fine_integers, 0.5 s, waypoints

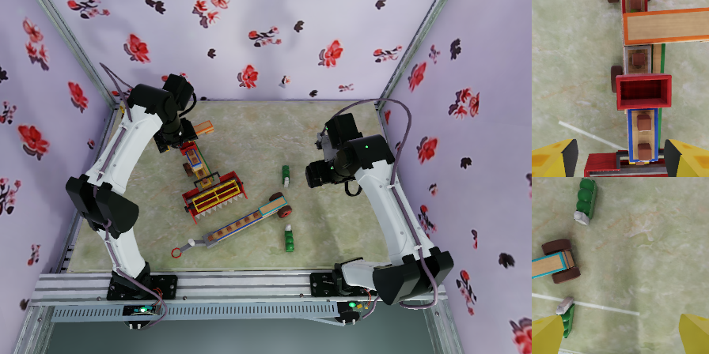R 256 -238 229, 30 7 -95, 22 -98 0, 75. L 376 193 223, 25 11 -96, 44 -90 1, 56. Camera -121 -44 912, 48 -3 -88, -2 -100 2
25579,-23814,22921,-30508,-3416,-4805,7475,37625,19338,22327,-29857,-6900,-4220,5649

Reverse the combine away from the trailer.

25570,-23810,22906,-30505,-3419,-4804,7479,30333,29975,25095,-30675,-3570,-4108,5670
